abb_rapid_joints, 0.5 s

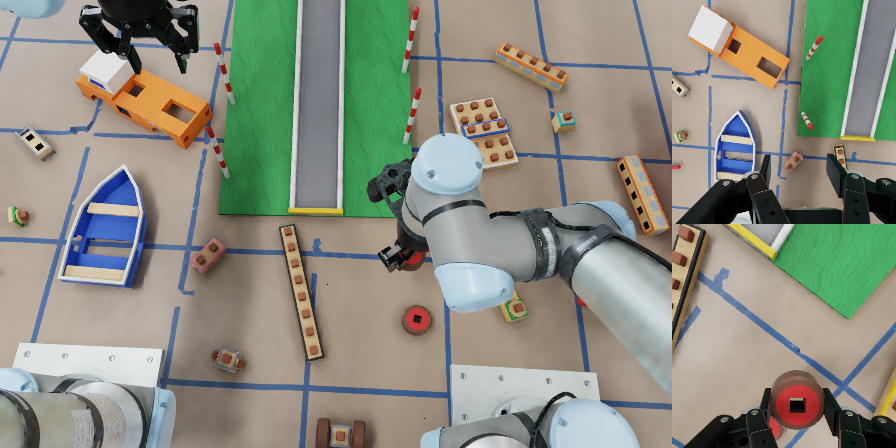R joints 104 -102 138 -126 -91 -23, 287 -165 93, 0 0 -100, 61 -80 0, 52. L joints -94 -86 -93 -91 91 -9, 460 216 337, 0 2 -100, 9 -100 -2, 59. Camera -4 -44 900, 39 1 -92, 5 -100 1
T_ROB_R: MoveAbsJ [104.4,-102.3,138.0,-125.6,-91.0,-23.3], vmax, fine, tool0;
T_ROB_R: g_MoveTo 51.9;
T_ROB_L: MoveAbsJ [-94.1,-86.1,-92.8,-90.9,91.0,-9.5], vmax, fine, tool0;
T_ROB_L: g_MoveTo 59.3;

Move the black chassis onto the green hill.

T_ROB_R: MoveAbsJ [100.8,-106.8,135.0,-118.1,-91.1,-26.9], vmax, fine, tool0;
T_ROB_R: g_MoveTo 12.1;
T_ROB_L: MoveAbsJ [-97.2,-83.8,-98.2,-87.7,91.0,-13.7], vmax, fine, tool0;
T_ROB_L: g_MoveTo 59.6;
